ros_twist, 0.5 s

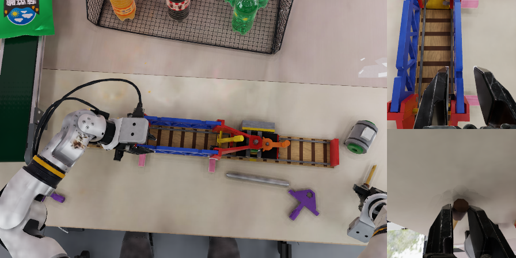R 225 -438 19, 46 -18 -87, 39 92 2, 14. L 302 72 95, -4 -71 -70, -100 5 1, 23. Camera 139 -29 850, 26 1 -97, 3 -100 0

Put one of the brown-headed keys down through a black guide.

right_twist: {linear: {x: 0.001, y: 0.000, z: 0.031}, angular: {x: 0.00, y: -0.01, z: -0.02}}
right_gripper: {position: 0.000}
left_twist: {linear: {x: 0.000, y: 0.000, z: 0.000}, angular: {x: 0.00, y: 0.00, z: 0.00}}
left_gripper: {position: 0.024}
